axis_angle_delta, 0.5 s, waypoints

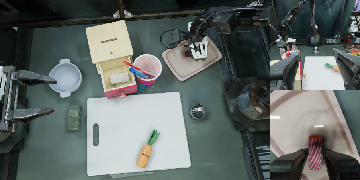R 226 -281 19, -2 -7 -100, 100 -6 -1, 25. L 10 170 294, 2 -100 3, -100 -2 7, 63. Camera -123 -13 715, 29 -2 -96, -8 -100 0

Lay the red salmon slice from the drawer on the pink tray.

right position: 0.1 -0.1 0.3; rotation: 0.73 -0.66 -0.18 0.6; gripper: 1.4
left position: 0.0 0.0 0.0
